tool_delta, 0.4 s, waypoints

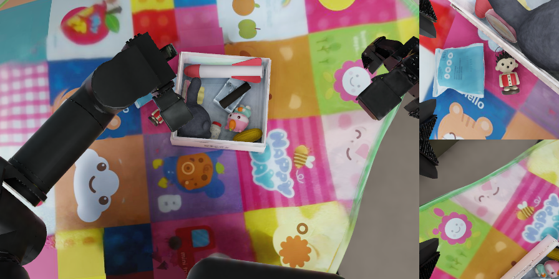R 331 939 303, 1 100 2, -65 -1 76, 82. L -149 1062 385, -20 94 28, -82 0 -57, 82. Camera 1133, 0 98 22, 100 0 0

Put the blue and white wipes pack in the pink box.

R500500500500500500500 L501501513499500500500
